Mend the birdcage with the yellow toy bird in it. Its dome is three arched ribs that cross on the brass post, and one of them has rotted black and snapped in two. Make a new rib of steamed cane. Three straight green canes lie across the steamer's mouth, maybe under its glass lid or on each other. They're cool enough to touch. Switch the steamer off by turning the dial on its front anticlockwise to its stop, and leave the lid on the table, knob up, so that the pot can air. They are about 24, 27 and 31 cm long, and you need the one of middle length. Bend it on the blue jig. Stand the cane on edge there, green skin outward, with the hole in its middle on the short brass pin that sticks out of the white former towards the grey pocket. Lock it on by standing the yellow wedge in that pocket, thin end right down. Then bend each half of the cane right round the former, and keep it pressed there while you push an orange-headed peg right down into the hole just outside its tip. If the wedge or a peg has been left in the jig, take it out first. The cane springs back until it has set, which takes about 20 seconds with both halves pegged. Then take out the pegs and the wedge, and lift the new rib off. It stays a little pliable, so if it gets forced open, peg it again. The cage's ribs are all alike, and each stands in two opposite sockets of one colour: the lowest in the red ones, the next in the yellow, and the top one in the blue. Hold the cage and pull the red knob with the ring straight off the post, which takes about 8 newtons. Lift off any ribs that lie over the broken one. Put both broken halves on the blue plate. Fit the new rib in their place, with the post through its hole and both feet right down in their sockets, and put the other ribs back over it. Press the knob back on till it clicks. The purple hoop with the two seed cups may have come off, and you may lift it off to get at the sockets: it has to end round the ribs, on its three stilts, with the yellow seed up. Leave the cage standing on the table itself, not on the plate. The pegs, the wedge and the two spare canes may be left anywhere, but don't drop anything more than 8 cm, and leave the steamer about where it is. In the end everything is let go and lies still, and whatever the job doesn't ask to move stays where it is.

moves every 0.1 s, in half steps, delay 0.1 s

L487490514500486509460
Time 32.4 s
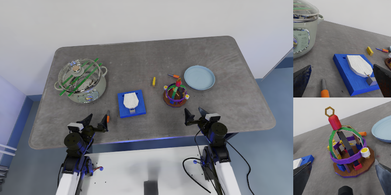C560 R555689343466521592588541523088 L437688335529517594591466478088

L475480528502472515460
L462480538507462521460
L457486541510460522478
L456500539508460523490
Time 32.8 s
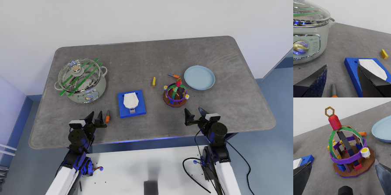C560 R555689343466521592588541523088 L434688339513521597596474493039

L457504538507460521500
L459506537509460520500
L459508537512460521500
L463514532513464518500
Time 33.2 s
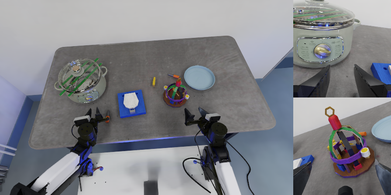C560 R555689343466521592588541523088 L426694347483521596598491519033

L469512527512470514500
L477508520512476509500
L484504516508482507500
L485504513507488505500
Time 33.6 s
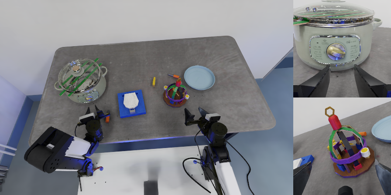C560 R555689343466521592588541523088 L422698352467515593594497534033

L486506512503492505500
L485504511502494503500
L487506510
L489510509499496503500
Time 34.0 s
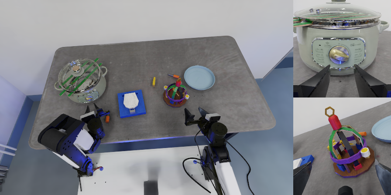C560 R555689343466521592588541523088 L420699354462513592592498538033

L492510509
L491508508499498503500
L493506504
L497504499
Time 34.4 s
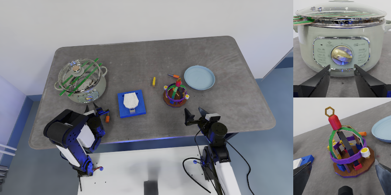C560 R555689343466521592588541523088 L418700356461512591592498540033

L499504498
L499504498
L499504498
L499506498
L498506497
L498504497
L499504498
L499504498
L499504498
L498506497
L498506497
L499504498
L499504498
L499506498
L498506497
L498504497
L498504497
L499504498
L499504498
L499504498
L498506497
L498506497
L499504498
L499504498
L499506498
L498506497
L498504497479504544500
L496504498462510584500
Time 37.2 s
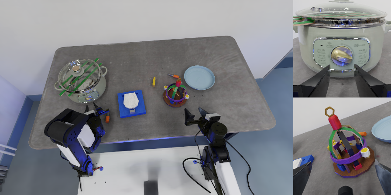C560 R555689343466521592588541523088 L418699356461512591592505539033

L496506498451514608500
L496506498448514615500
L496504498448514615500
L498502497448514615500
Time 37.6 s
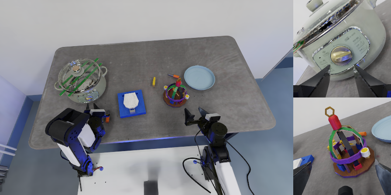C560 R555689343466521592588541523088 L419699356461512591568571520033

L498504497446514616500
L498504497446514616500
L496504498448516615500
L496502498448516615500
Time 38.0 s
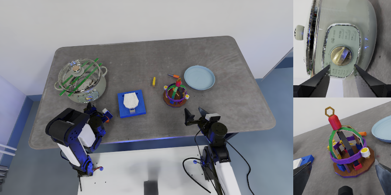C560 R555689343466521592588541523088 L419699356460513591505599488033

L492504509466510574500
L490506519485504534500
L492506523494502510500
L496504514
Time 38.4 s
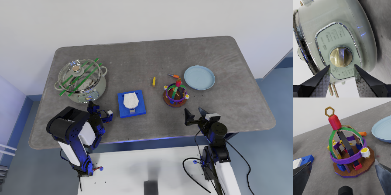C560 R555689343466521592588541523088 L418699359459513590473593475033

L494508510
L493510511
L494510513
L495508512
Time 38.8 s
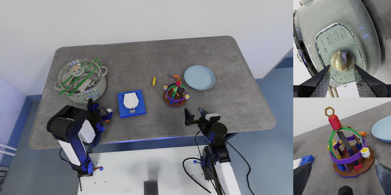C560 R555689343466521592588541523088 L417699362459512591473593475033

L494510510
L493510508
L495508503
L497506499
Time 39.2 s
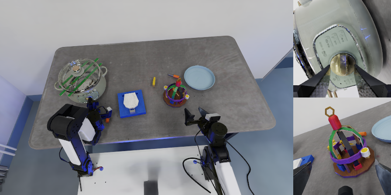C560 R555689343466521592588541523088 L416699364459513591472593475033

L499508498498502501468
L499506498498502501468
L499504498498500501482
L499504498498500501487
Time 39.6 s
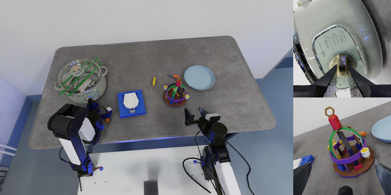C560 R555689343466521592588541523088 L416700364460513591472593475014

L499506498498500501487
L499504498498500501487
L499504498514496464490
L499504498530492428490
L499506498540488404490
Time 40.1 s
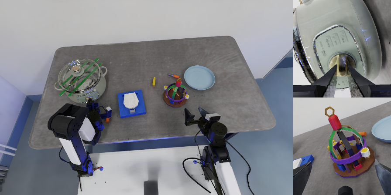C560 R555689343466521592588541523088 L416700364460512591490598482014

L499506498543486397490
L499506498545486396490
L499506498545486396490
L499506498544488395490
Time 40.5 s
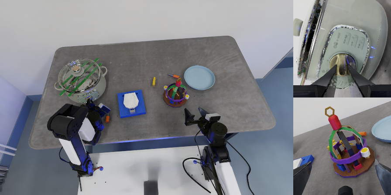C560 R555689343466521592588541523088 L415700364460512591550586511014

L499506498544488395490
L500506500544488395490
L500506500545488396490
L502506499545488396490
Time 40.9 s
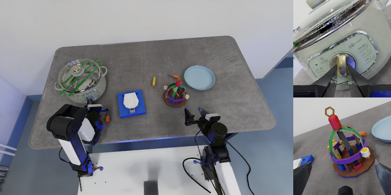C560 R555689343466521592588541523088 L415700364460511591588533535014

L502506499545488396490
L502506499528494431490
L502506499512498468490
L501506502503500489522
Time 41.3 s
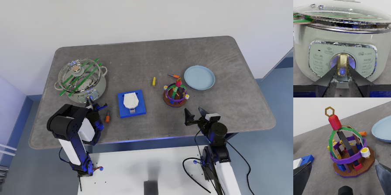C560 R555689343466521592588541523088 L415700363460511591590488542013

L501506502501502493522
L500506500498502497517
L498508497
L498506497
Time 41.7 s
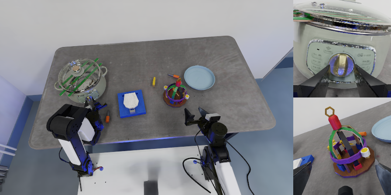C560 R555689343466521592588541523088 L415700364461511591590484541034

L498506497
L499506498
L499504498
hold
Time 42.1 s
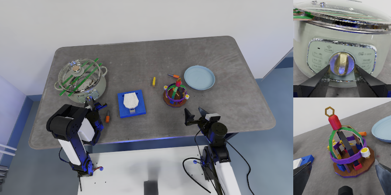C560 R555689343466521592588541523088 L415701363461512591590485541034

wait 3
L508490474497502499535
L517476449496502500535
L519476448496502500521
L497456463485502502500
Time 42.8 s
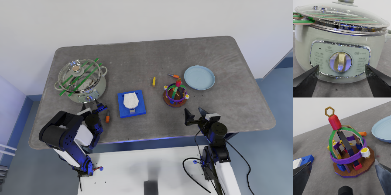C560 R555689343466521592588541523088 L418697357463513592591484539068

L482430473478504501500
L474428499467510503500
L473450522455514505500
L477450548455518502500
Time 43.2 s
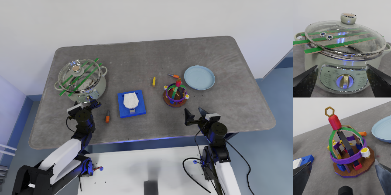C560 R555689343466521592588541523088 L413680357466524591592488538068

L476444562460518502500
L479458565466516501500
L482470561473514501500
L484480553478512501500
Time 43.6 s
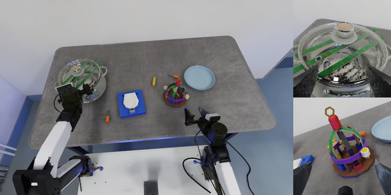C560 R555689343466521592588541523088 L408670369474543586595495531068

L484484557485510502500
L486490556488508502500
L489494553489506501500
L490492543494504501500
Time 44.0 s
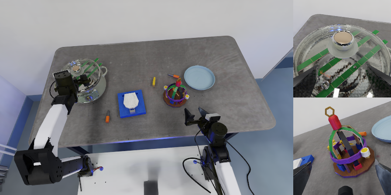C560 R555689343466521592588541523088 L405668380477551583596498528068

L492494530
L493498525497502502500
L495498524
L496500521
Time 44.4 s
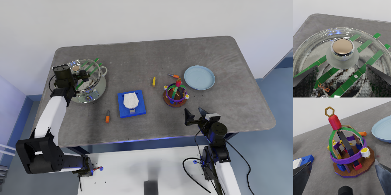C560 R555689343466521592588541523088 L404668385478553582596499527068

L495500519
L495498519
L496496521501502502500
L496496521
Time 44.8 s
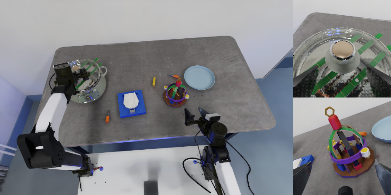C560 R555689343466521592588541523088 L403670387478554581596499527068

L497494515
L499494510
L499492507
L499494505
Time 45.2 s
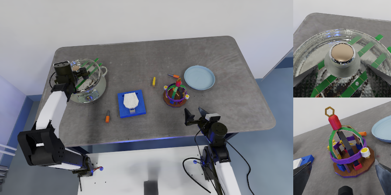C560 R555689343466521592588541523088 L403670389478554581596499526068

L499494505
L499494505
L500496504
L500496504
L500496504
L500496504
L499496503
L499496503
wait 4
L495508519
L489520536
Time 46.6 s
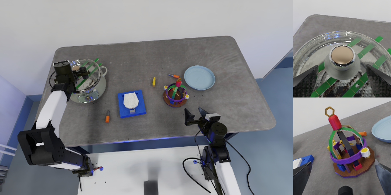C560 R555689343466521592588541523088 L402669390478553582597499526068

L487530546
L487528546
L494514529
L497502511
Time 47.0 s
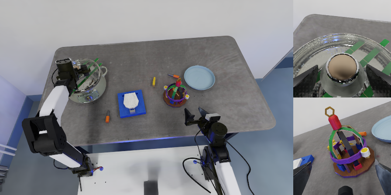C560 R555689343466521592588541523088 L400675398478554582597499526068

L499496503500500500460
L498498501500500500460
L500504500500500500460
L499506498498500501460
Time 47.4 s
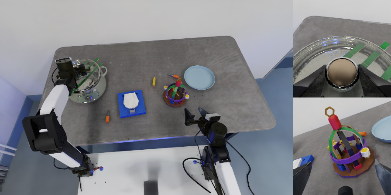C560 R555689343466521592588541523088 L400674399478553582597499526045

L499504498498500501460
L499504498498500501460
L498480501503500501490
L500454504508500502490
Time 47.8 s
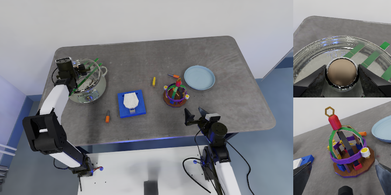C560 R555689343466521592588541523088 L400674399479553582597499526045

L499432507513500502490
L500410512518500504490
L526406522521506504490
L553410532523512503490
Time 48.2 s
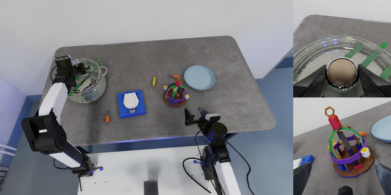C560 R555689343466521592588541523088 L401669399479553582597500525045

L547434526517510502490
L553452528514512501490
L555462531513512502490
L569462537514514501490
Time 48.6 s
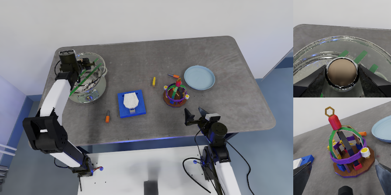C560 R555689343466521592588541523088 L412666403486552584599500516045

L552456530516510500490
L550454531516510500490
L555454536516510500490
L573454539516516500490
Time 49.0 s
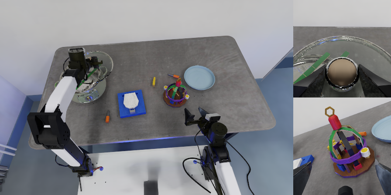C560 R555689343466521592588541523088 L423665407493552585600499508045

L553458528515512498490
L551456529515512498490
L554456534516510500490
L573454539516514500490
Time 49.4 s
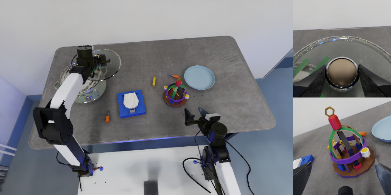C560 R555689343466521592588541523088 L433665412501552585600499499045

L555456528515512498490
L555454528515512498490
L556454533515512498490
L572454537515514498490
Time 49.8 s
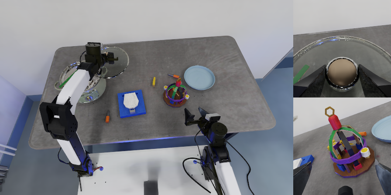C560 R555689343466521592588541523088 L444665416508552585600499491045

L554458527514512497490
L559458526514514497490
L560456533515512498490
L574454536515516498490
